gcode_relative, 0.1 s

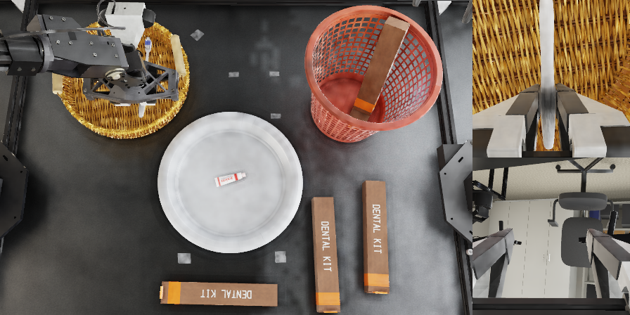R 177 -254 332, -70 29 -65, -33 -94 -7, 57. L 184 167 40, 16 -1 -99, -1 -100 1, 10. Camera -155 2 803, 28 -1 -96, 0 -100 1

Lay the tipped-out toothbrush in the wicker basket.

T1 G91 G1 X1.0 Y-0.3 Z-1.0 A0.0 B0.1 C-0.3 S57.8
T2 G91 G1 X0.1 Y-0.3 Z-0.1 A0.0 B0.0 C0.0 S0.0
